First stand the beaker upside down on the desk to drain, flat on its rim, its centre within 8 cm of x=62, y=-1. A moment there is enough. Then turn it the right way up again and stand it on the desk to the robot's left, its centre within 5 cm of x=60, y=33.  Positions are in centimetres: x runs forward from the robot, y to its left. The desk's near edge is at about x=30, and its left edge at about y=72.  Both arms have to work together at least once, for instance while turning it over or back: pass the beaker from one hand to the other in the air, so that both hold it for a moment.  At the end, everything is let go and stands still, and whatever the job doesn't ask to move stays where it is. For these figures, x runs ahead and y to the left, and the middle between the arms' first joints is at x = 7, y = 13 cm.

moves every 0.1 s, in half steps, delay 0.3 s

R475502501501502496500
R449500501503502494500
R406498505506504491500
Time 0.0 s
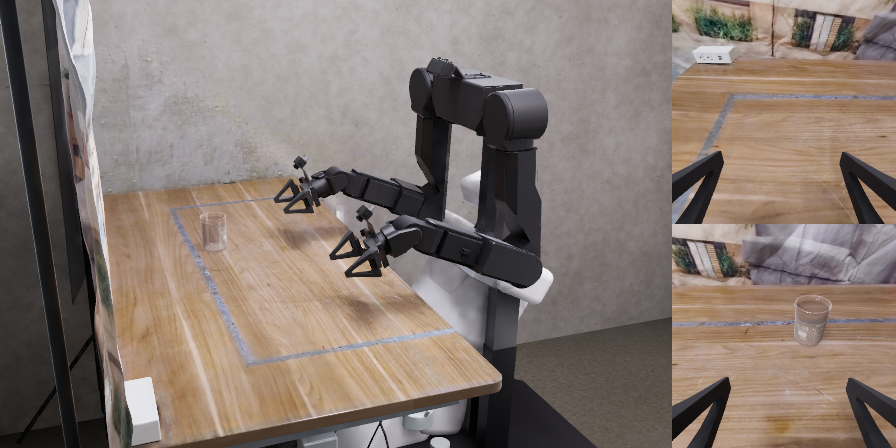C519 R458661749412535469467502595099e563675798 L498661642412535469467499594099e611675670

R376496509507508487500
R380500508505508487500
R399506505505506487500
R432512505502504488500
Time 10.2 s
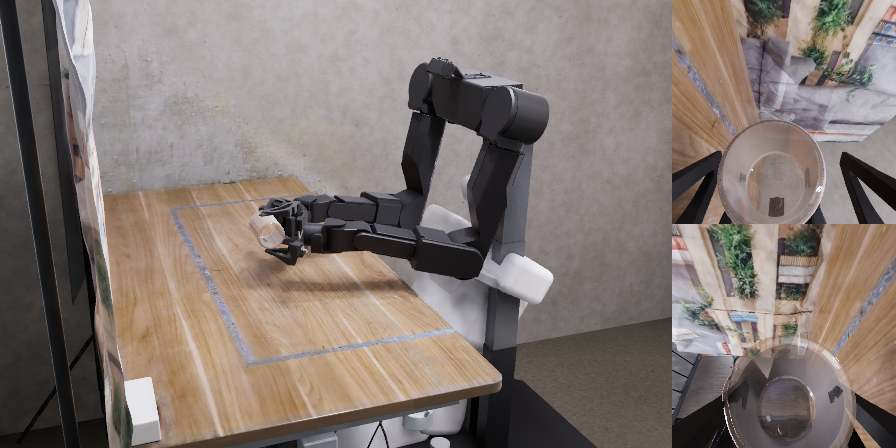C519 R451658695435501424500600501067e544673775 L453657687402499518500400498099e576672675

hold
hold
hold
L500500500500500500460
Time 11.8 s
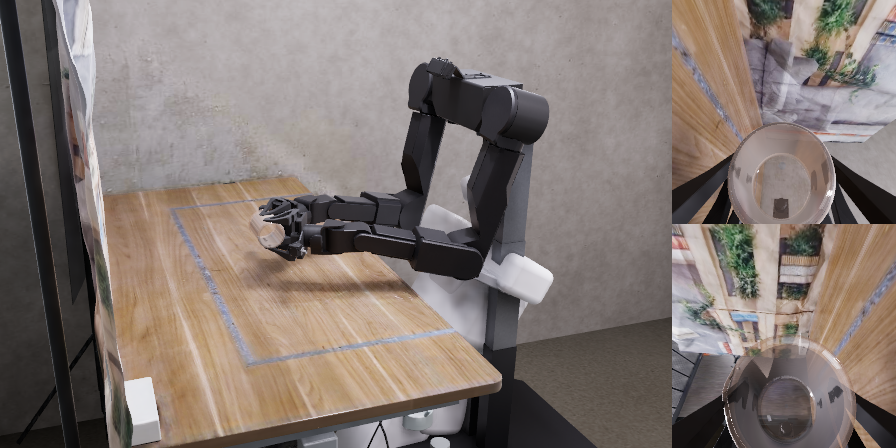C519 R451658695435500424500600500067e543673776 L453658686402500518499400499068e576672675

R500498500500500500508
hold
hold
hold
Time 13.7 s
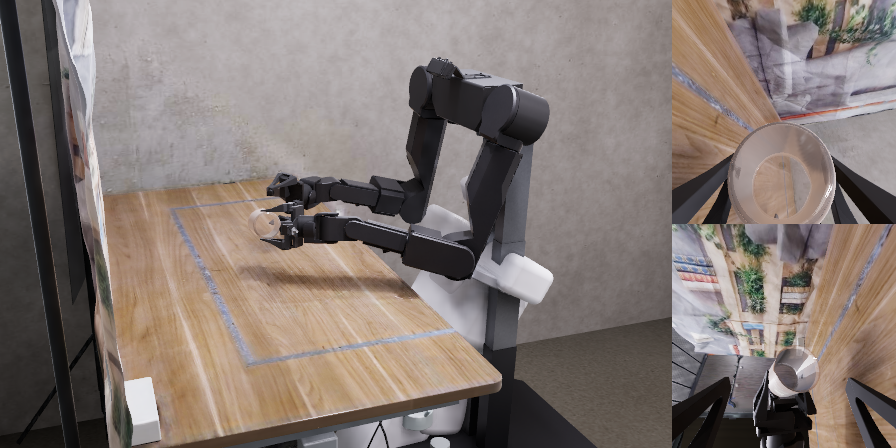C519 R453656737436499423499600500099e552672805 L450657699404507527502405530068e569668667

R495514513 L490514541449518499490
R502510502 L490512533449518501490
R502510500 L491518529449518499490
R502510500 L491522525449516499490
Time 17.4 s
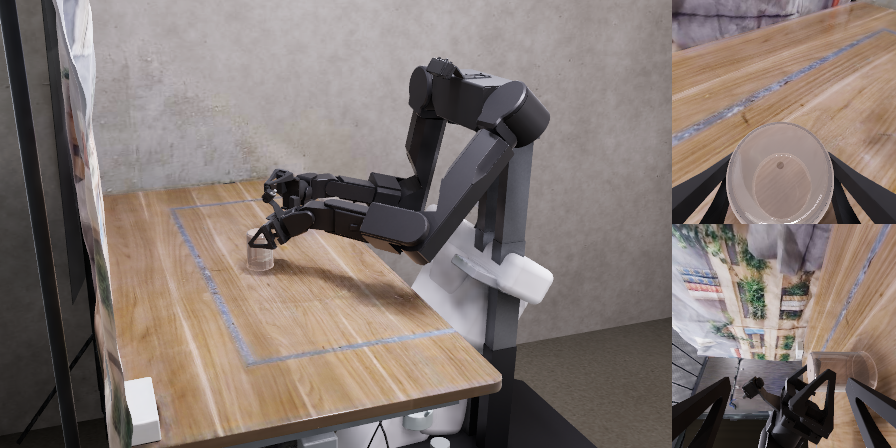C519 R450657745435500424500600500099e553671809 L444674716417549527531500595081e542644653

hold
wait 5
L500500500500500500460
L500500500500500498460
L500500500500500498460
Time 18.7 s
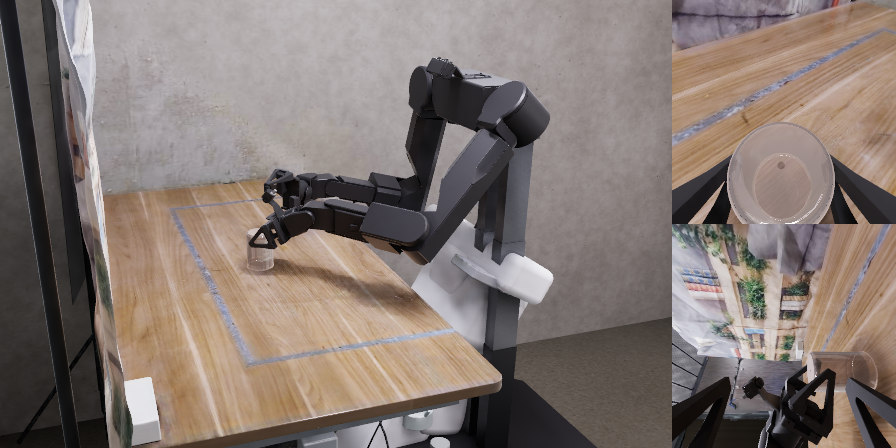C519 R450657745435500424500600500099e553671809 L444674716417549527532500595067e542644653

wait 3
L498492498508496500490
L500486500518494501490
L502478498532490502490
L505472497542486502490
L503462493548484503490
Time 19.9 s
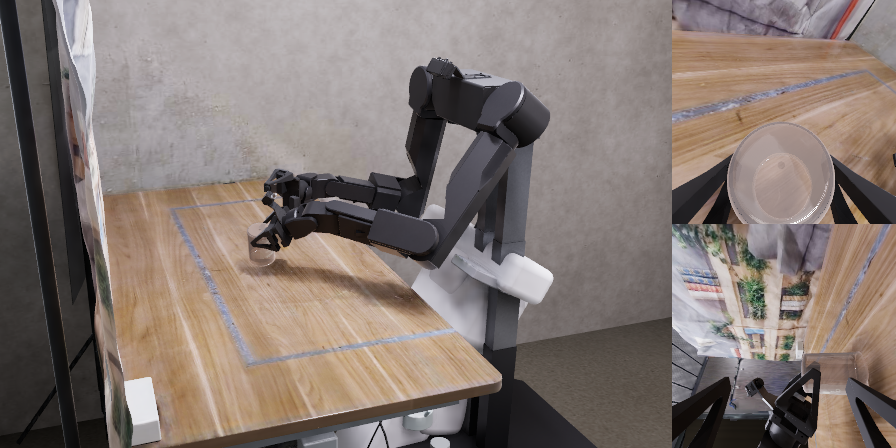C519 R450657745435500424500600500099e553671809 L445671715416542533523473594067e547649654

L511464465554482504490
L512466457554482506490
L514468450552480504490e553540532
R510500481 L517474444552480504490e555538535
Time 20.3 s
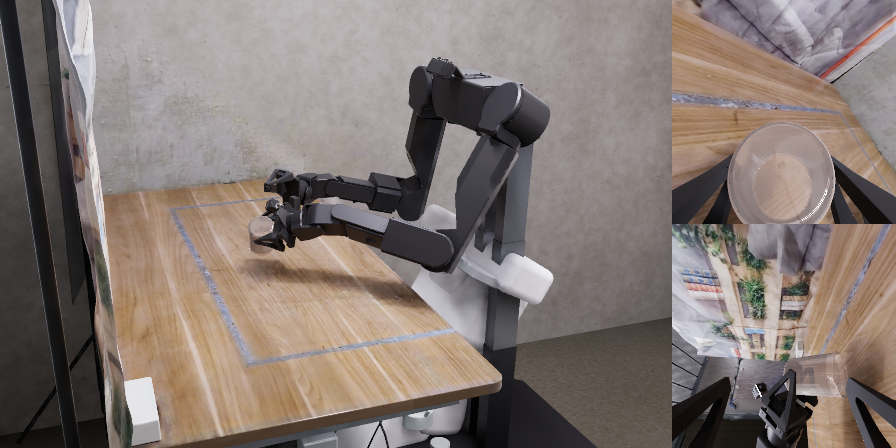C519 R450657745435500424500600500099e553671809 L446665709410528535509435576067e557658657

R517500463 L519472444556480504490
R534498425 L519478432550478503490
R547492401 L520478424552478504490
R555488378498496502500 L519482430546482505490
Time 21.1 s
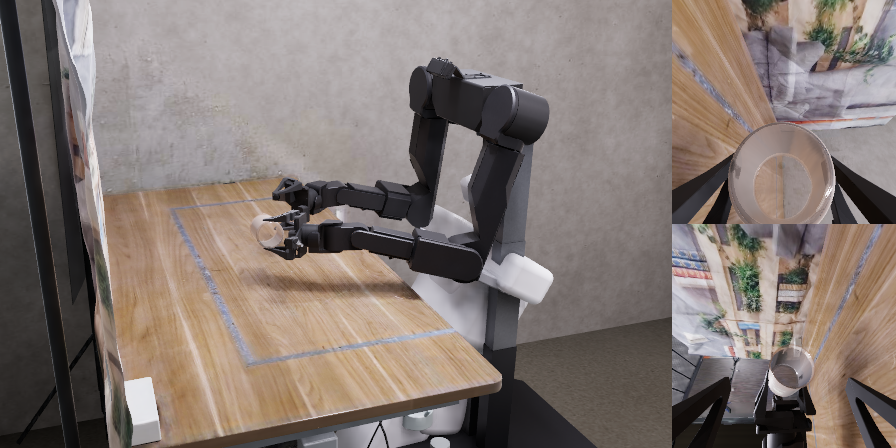C519 R458658725434502425500600502099e556674797 L453659688403504522498401512067e575670668

R485490408 L505490487
R455488437 L504492491
R446494451 L503492493
R450498462e432484491 L503492493
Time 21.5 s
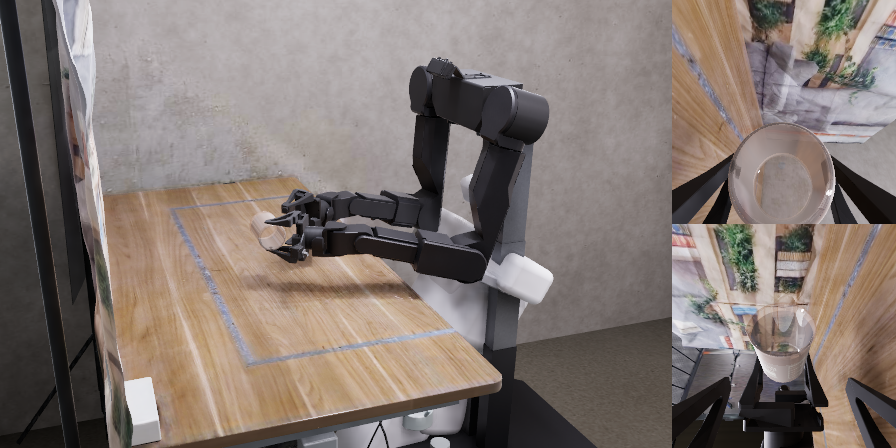C519 R465659702435501424502600501099e557676783 L454658684402501518499400499067e577671669

R459498468e437484500 L503494493
R473498479 L501500492e502496476
R478500490 L501502494e501494476
R487496493 L501504494
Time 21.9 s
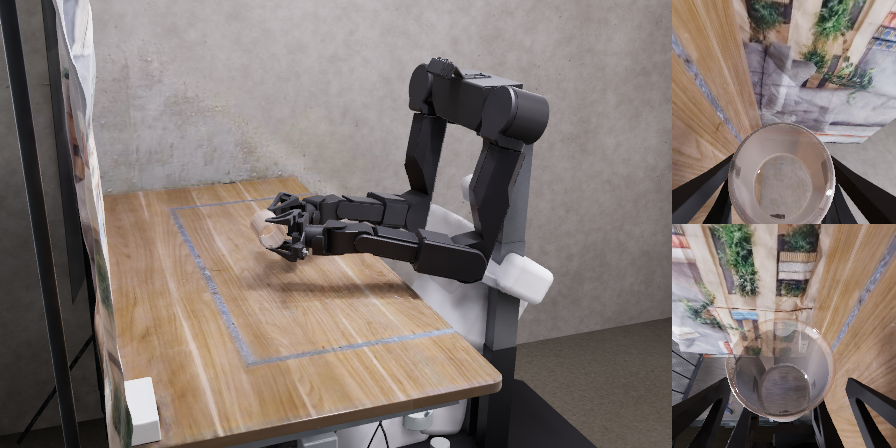C519 R456658694434500425501600499099e547674777 L454657684402500517500400498067e577671669

R491492496e480494508 L498496500
R494488497e482494509 L498496500
R494490499 L498494502
R492490500 L498496500
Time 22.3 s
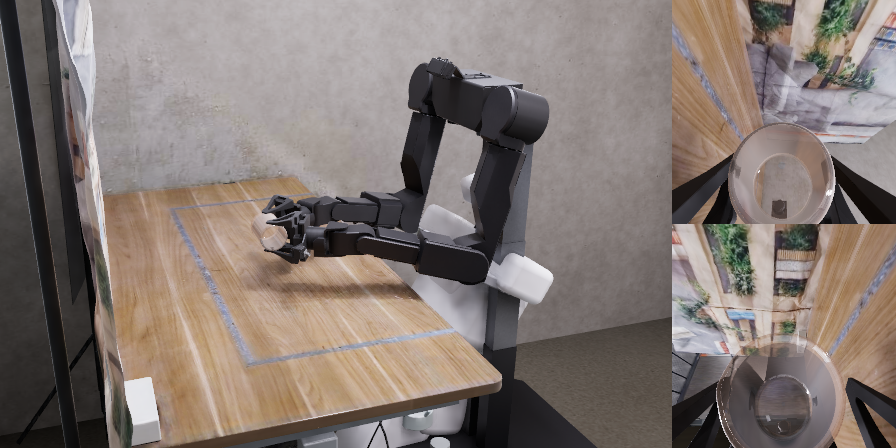C519 R453659692435501424502600500099e543673777 L455658683402501517499400499067e578671667

R494490499 L498496502
R494492499
R498496500
hold
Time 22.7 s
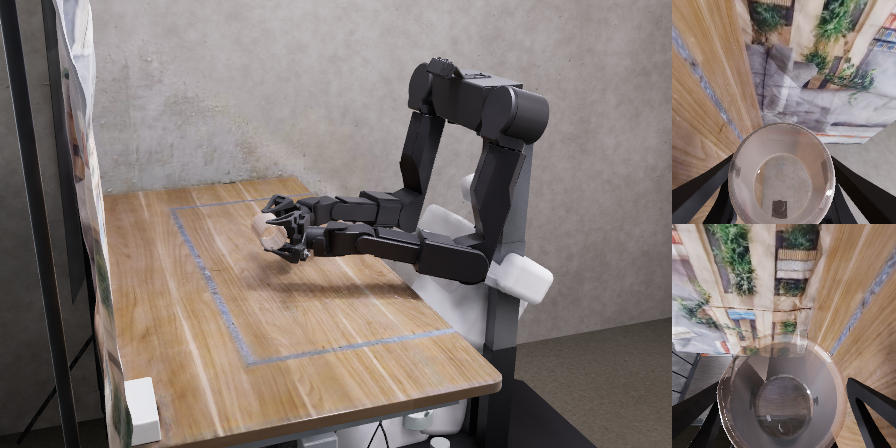C519 R453658691435501424501600501099e541672778 L455658683401501517499400499067e578671667

hold
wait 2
R500500500500500500460
R500498500500500500460
R500500500500500500460
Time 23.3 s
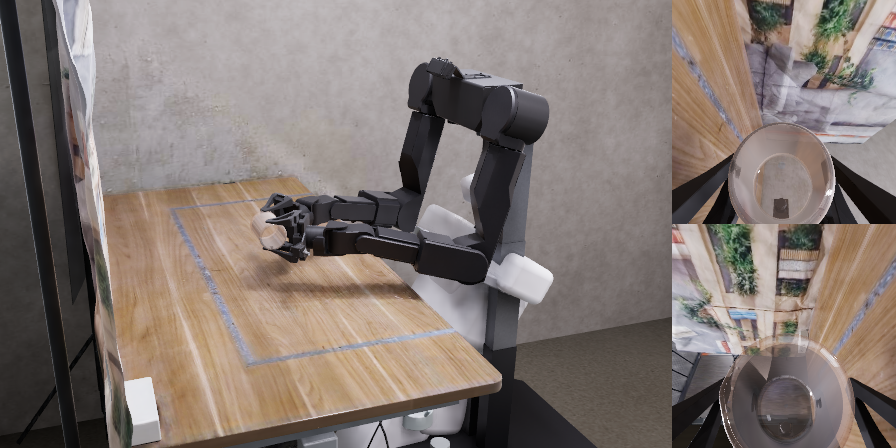C519 R452658691436501424500600501099e541672778 L455658683402501517499400499067e578671666

R500498500500500502460
R500500500500500500460
R500502500500500500460
hold
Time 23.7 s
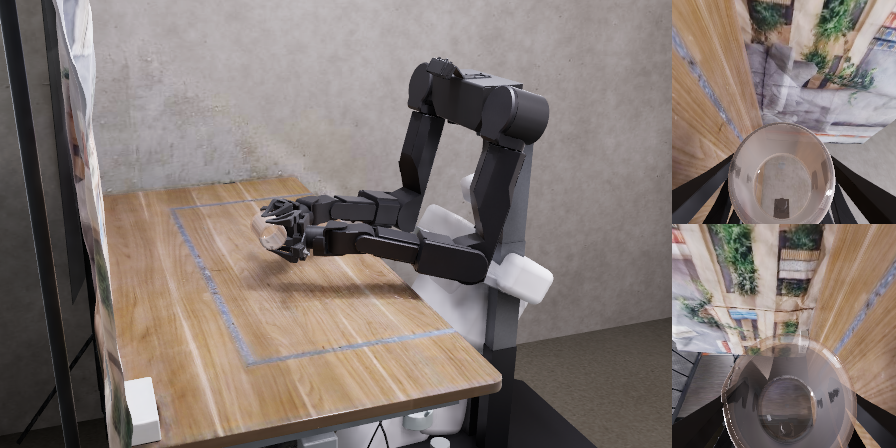C519 R452657691436500424500600500068e541672778 L455658683402501517499400499067e578671666

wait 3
L500500498500500500534
L500500498500500500534
L500502498498500500529
R500496500 L500502500498500500509
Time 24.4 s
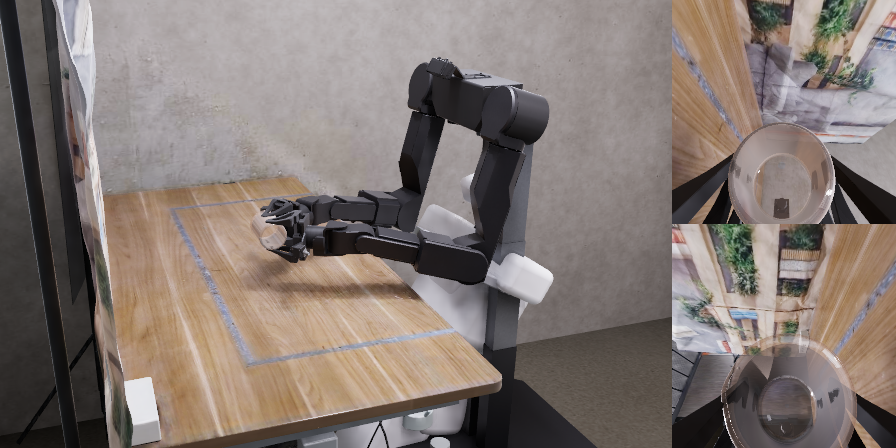C519 R452657691436500424500600500068e540672778 L455658683402501517499400499067e578671666

R500496500
R500496500
hold
hold
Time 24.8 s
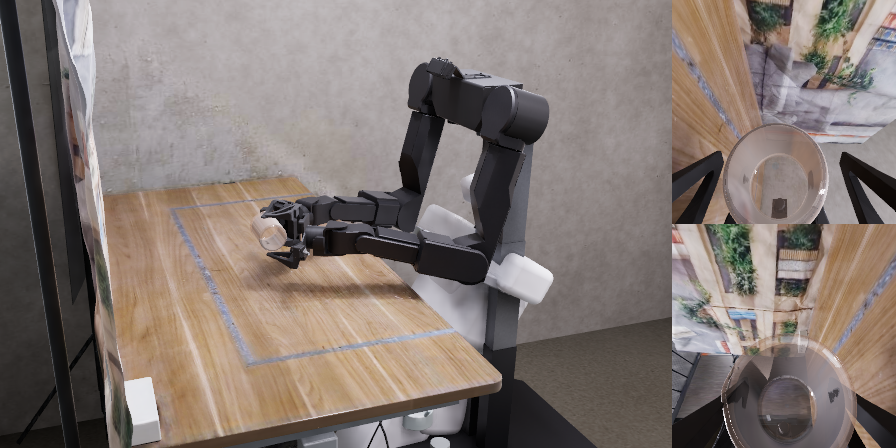C519 R452658691436501424501600501068e540672778 L455657683402500517499400499099e578671666

hold
L520502494
L537502487
L566502464
L583510446
R510500481502500502490e487496506 L589508415
R519500463504500503490e484494499 L588500401
R535500431516488513490 L582498391
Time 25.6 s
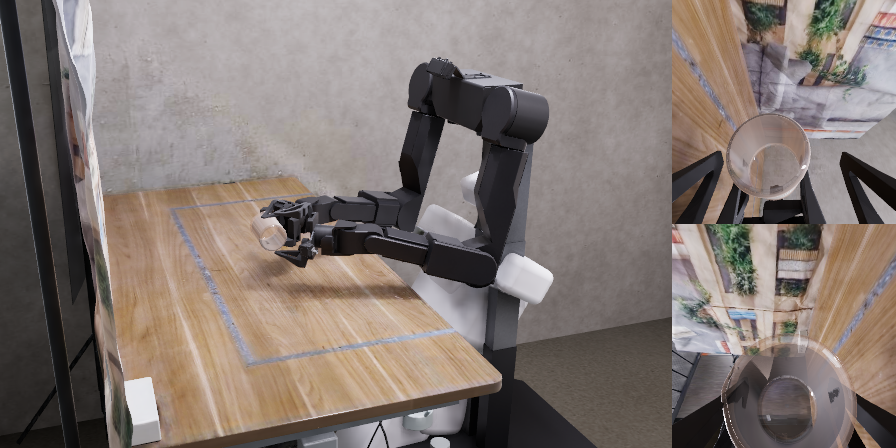C519 R452658691436501424501600501068e540672778 L462656680402499519501400500099e585671663

R540500416526484523490 L578502390e579490468
R544502409535480531490 L570502387e570488473
R546506407538478536490 L566502386
R543510412540476536490 L563504380
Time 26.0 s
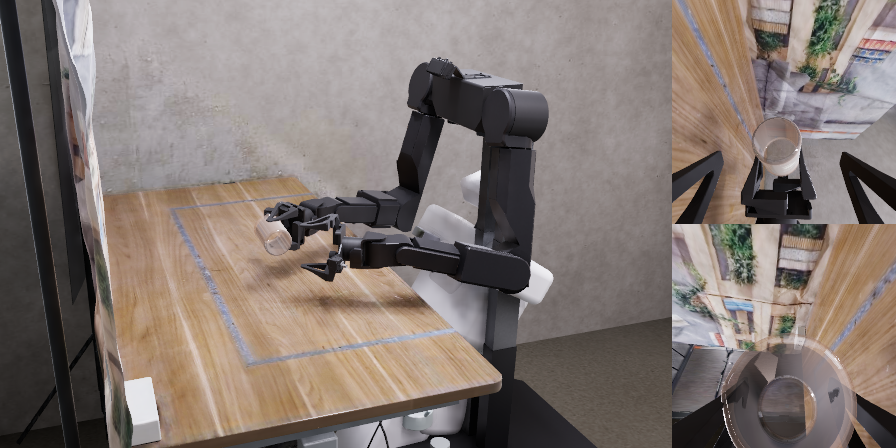C519 R457658683438502422494599508068e537671777 L478657661402500519500400500099e601670654

R539514422542478536490 L562510375
R533516433542478538490 L554518388501494496500
R532518437542476536490 L545524401501494494500
R526524446544478537490 L534522429503496494500e516496499
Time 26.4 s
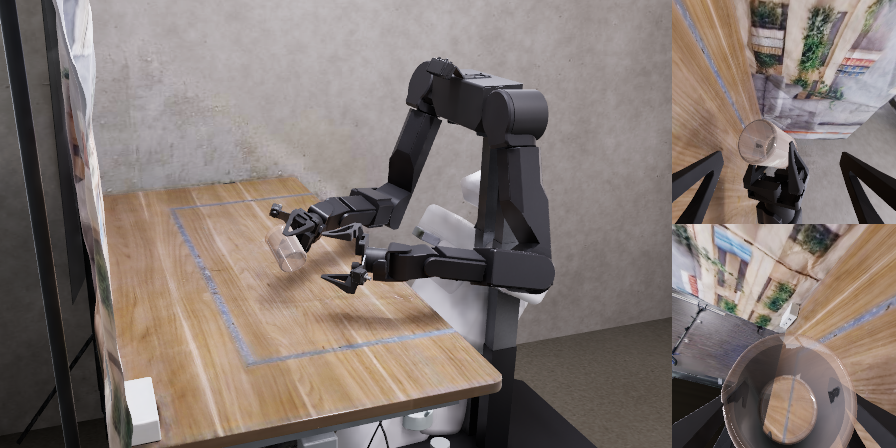C519 R465659665448510415466589531068e527666773 L490655641402498520502400500099e612666646

R524522450542480538490 L527518444501496496500e509502508
R520526457542480538490 L514514468502494498500
R518528461542478538490e447446468 L507518485503496496500
R515528466542478538490 L505514495
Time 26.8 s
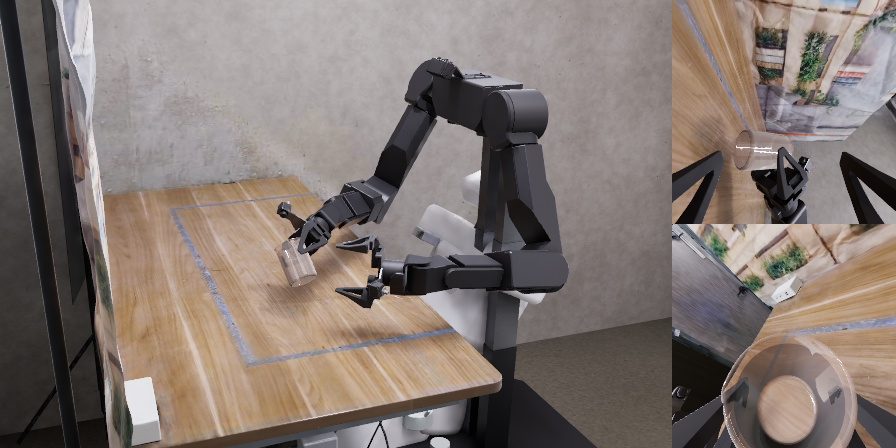C519 R472662652458524412438563546067e515658767 L498655625402498520502400501099e617663641

R509526471543480541490 L505512495
R506526479536482533490 L505514495
R508524481531484528490 L505512495e496512520
R507526485522488522490 L505512495e496512520
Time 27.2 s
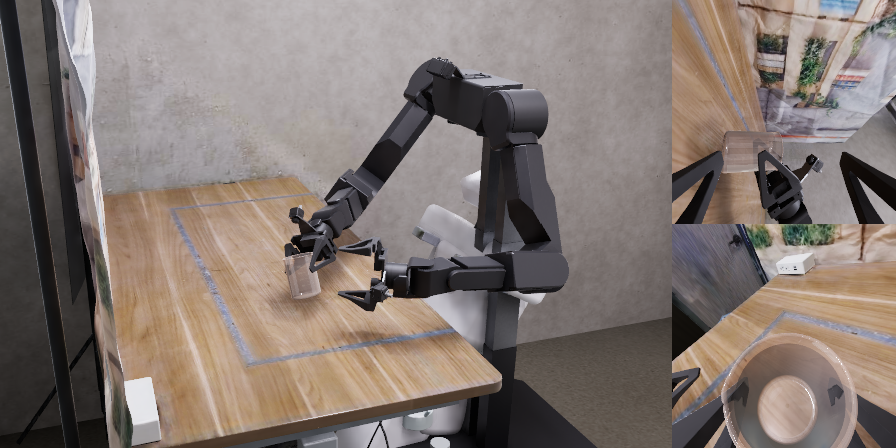C519 R476666645464537414419533549067e506649762 L498655623402499519501400501099e618663641

R509530485514492515490 L500506500506498501500
R504530491507498507490 L499506506
R503524493 L500506502
R503518494 L499504504
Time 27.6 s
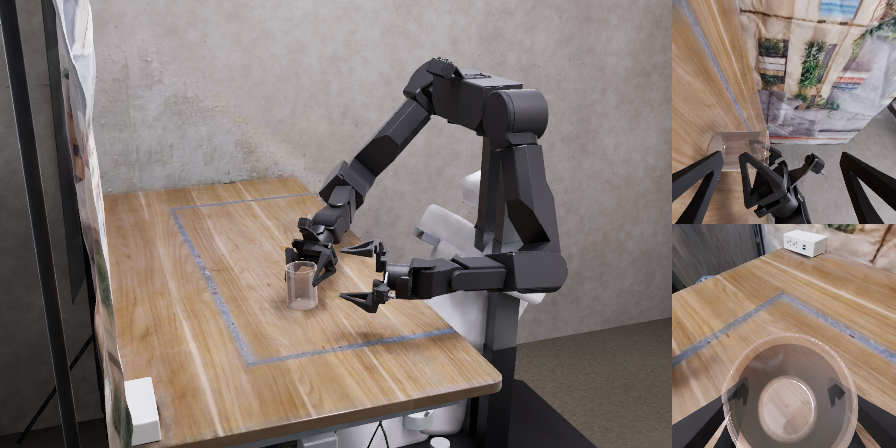C519 R477673643464550421410504543067e501641757 L499656621402499518501400502099e618664643

R507518495
R507512495
R509508496
R511504494
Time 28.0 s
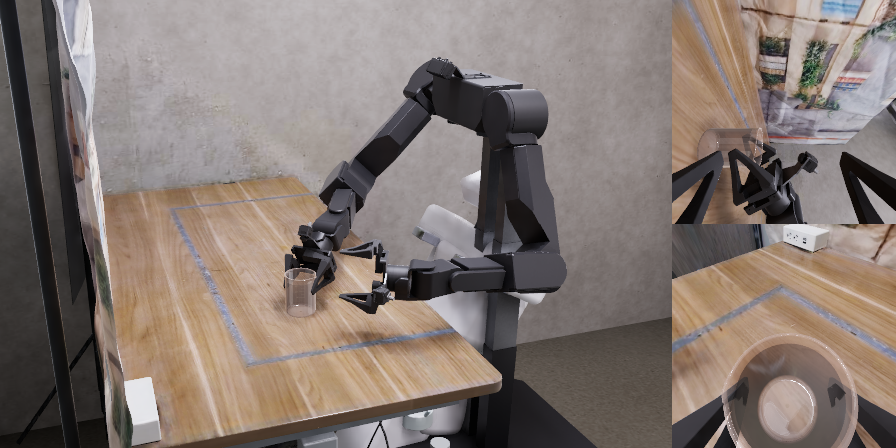C519 R476676643463550422410501543067e501641756 L499657622402499518501400500099e617664643

R509504494
R509502494
R509502494
R509502496
R506504499
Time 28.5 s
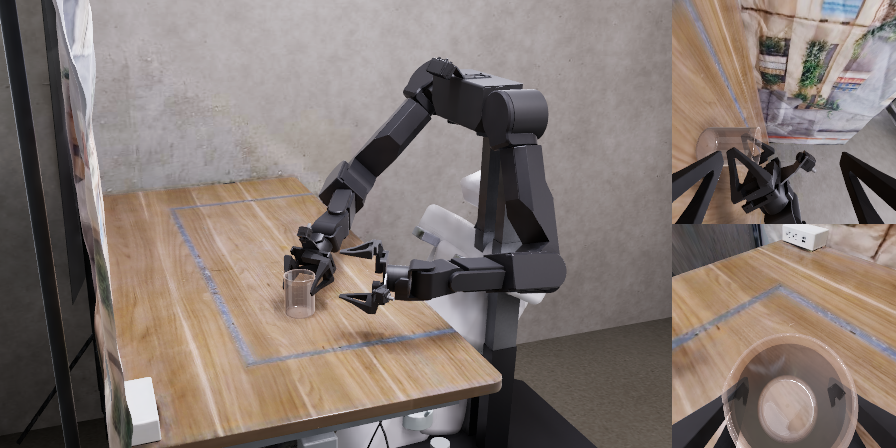C519 R475677643463550422410500543067e501641756 L499657621402499518501400500099e617664644

R504506501
R502504500
hold
hold
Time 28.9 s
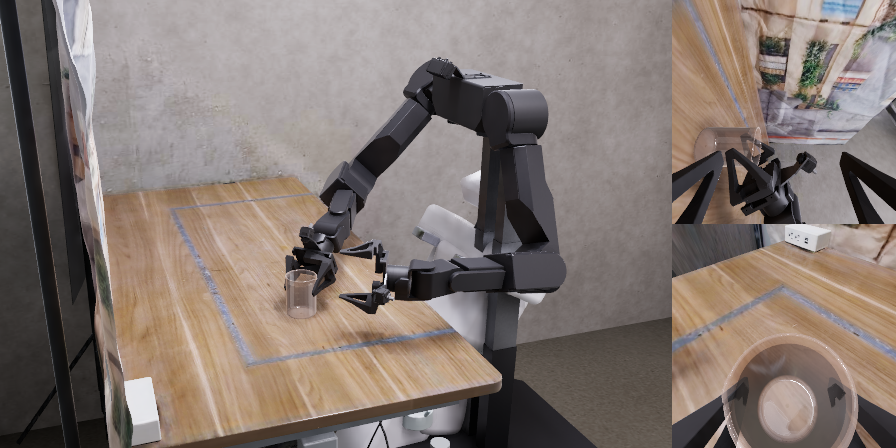C519 R476677642463550422410500543067e501641755 L499657621402499518501400500099e617664644

R500502500500500500533
R502502500500500500533
R500502500502500500529
R500502500502500500508
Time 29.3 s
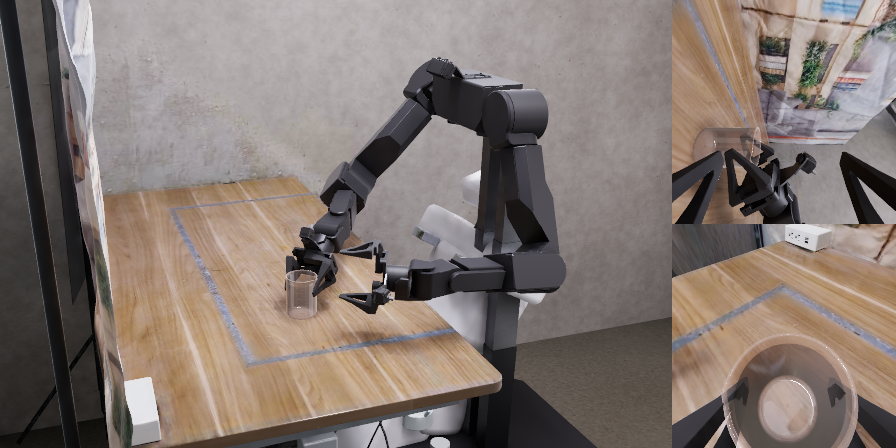C519 R476677642463550422410500543067e501641755 L499657621402499518501400500099e617664644

hold
hold
hold
hold
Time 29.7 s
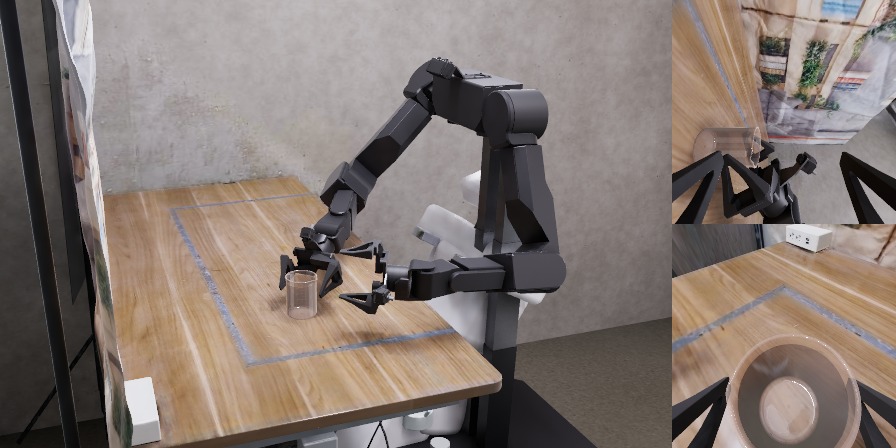C519 R477677642463550421409500542099e501641755 L499657621402499518501400500099e617664644

hold
R507488518
R514478533
R530460557
R539452574
R540452567496496499500
R539454550494494499500
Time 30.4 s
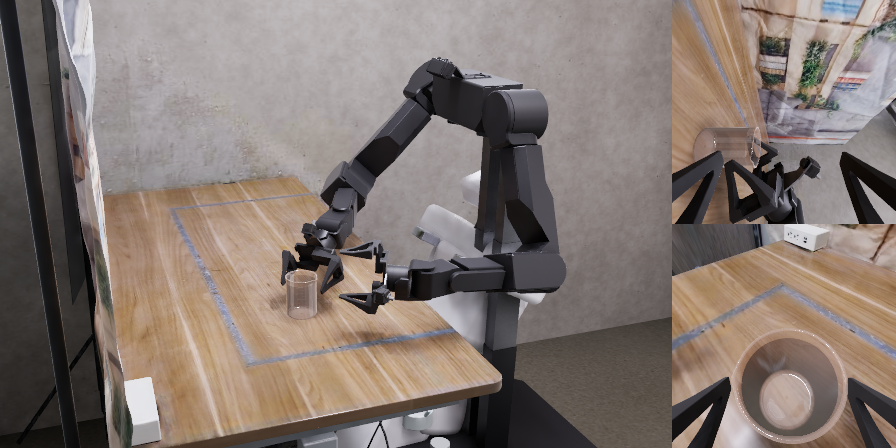C519 R478675646462551423410499544099e501642759 L499657621402499518501400500099e617664644

R526470525494496499500
R512486510
R503498505
R499500506
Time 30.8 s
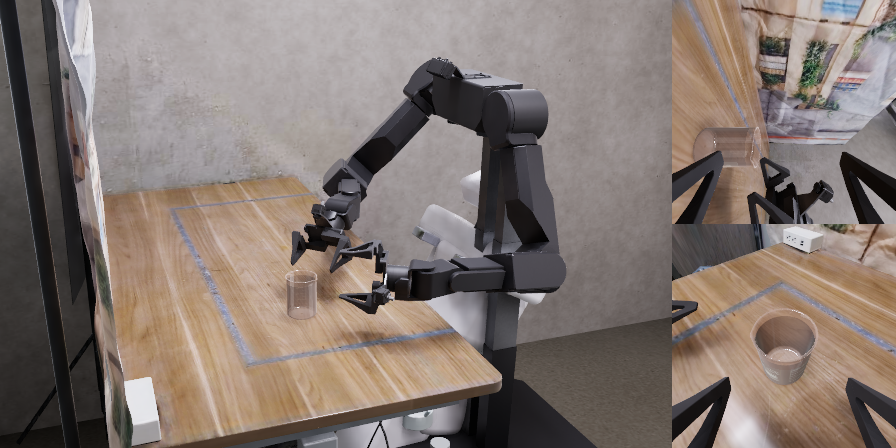C519 R483668657463551423410499543099e499643770 L499657621402499518501400500099e617664644

R499500506
R499500506
R499500506
R499498504
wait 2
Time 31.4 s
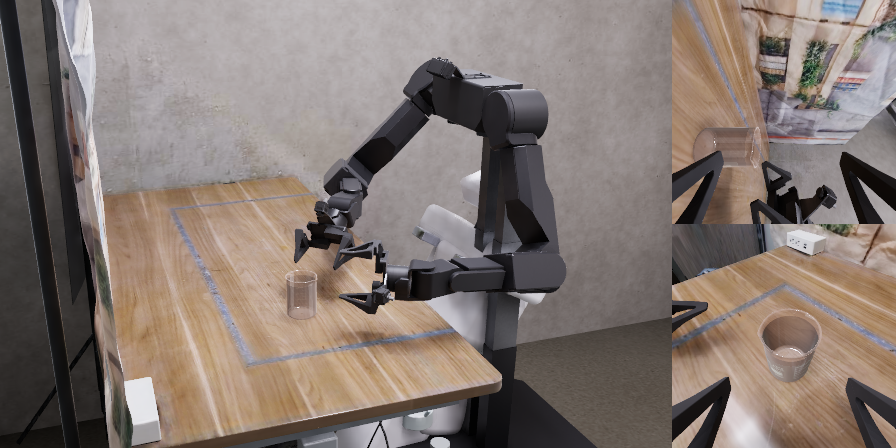C519 R485667658464550421409500542099e499644772 L499657621402499518501400500099e617664644

hold
hold
hold
hold
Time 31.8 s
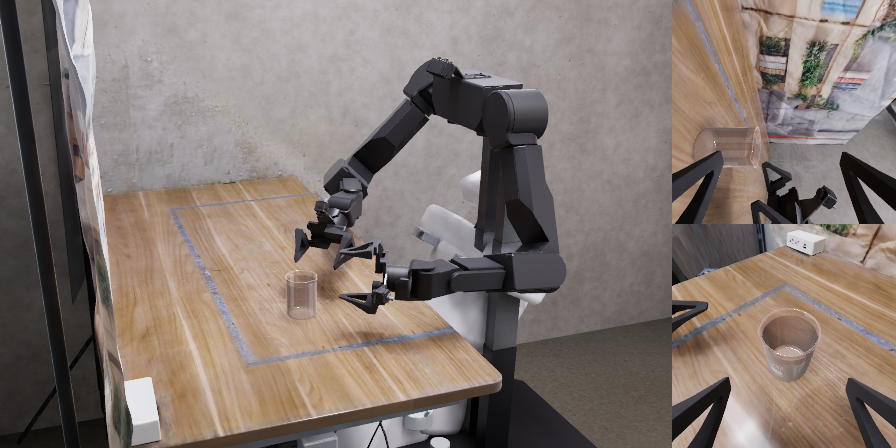C519 R485667658464550421409500542099e499644772 L499657621402499518501400500099e617664644

hold
hold
hold
hold
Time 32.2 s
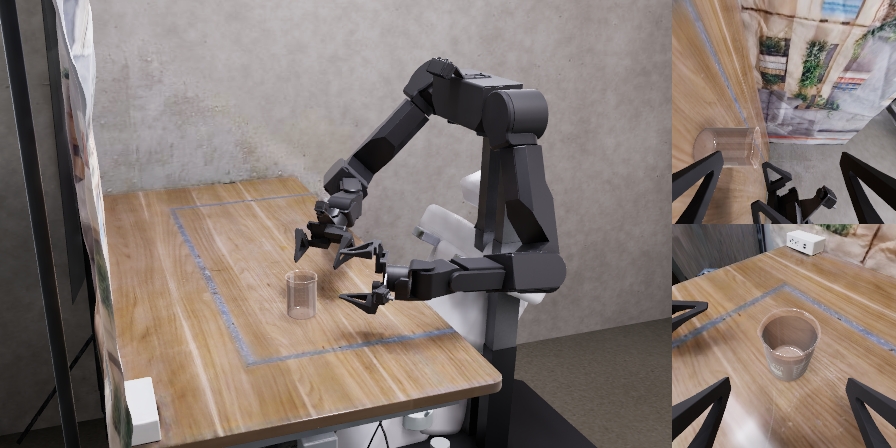C519 R485667658464550421409500542099e499644772 L499657621402499518501400500099e617664644

hold
hold
hold
hold
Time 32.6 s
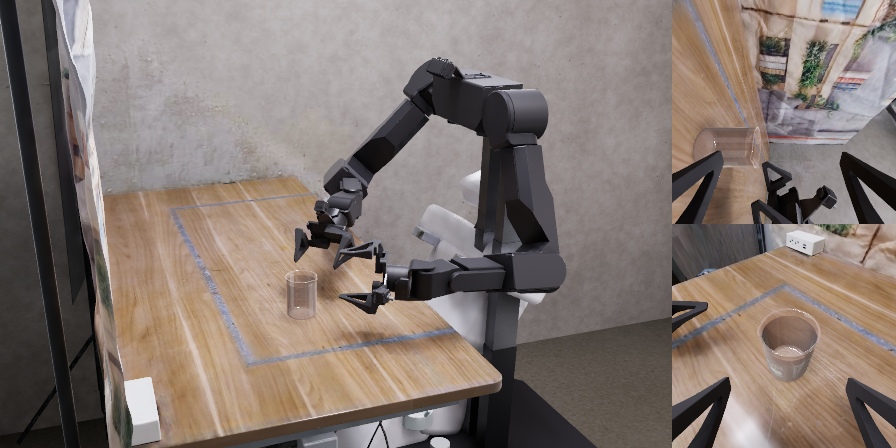C519 R485667658464550421409500542099e499644772 L499657621402499518501400500099e617664644

done
